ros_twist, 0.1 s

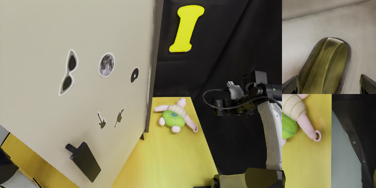R 275 -445 297, 44 0 -90, 1 -100 1, 98. L 360 180 420, 78 -29 -55, -35 -94 0, 67. Camera -118 -27 819, 70 -4 -72, -4 -100 2

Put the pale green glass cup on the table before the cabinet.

right_twist: {linear: {x: 0.000, y: 0.000, z: 0.000}, angular: {x: 0.00, y: 0.00, z: 0.00}}
right_gripper: {position: 0.098}
left_twist: {linear: {x: 0.106, y: -0.021, z: -0.068}, angular: {x: 0.05, y: 0.12, z: -0.02}}
left_gripper: {position: 0.068}
